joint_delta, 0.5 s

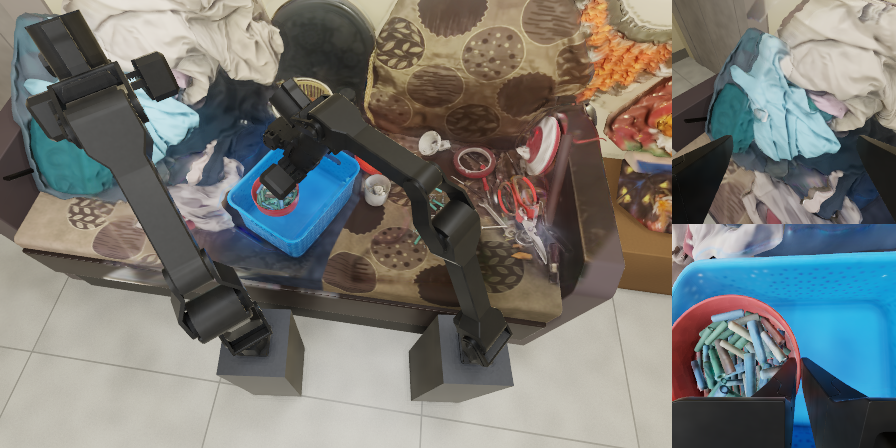R joints 48 122 118 -62 -9 -5, 318 165 140, 15 40 -90, 83 -55 -11, 2. L joints 33 76 105 -60 0 0, 288 419 397, 72 48 -51, 55 -83 -1, 85. Camera -177 48 849, 47 2 -88, 4 -100 -1

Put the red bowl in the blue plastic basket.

R498468381588495498498
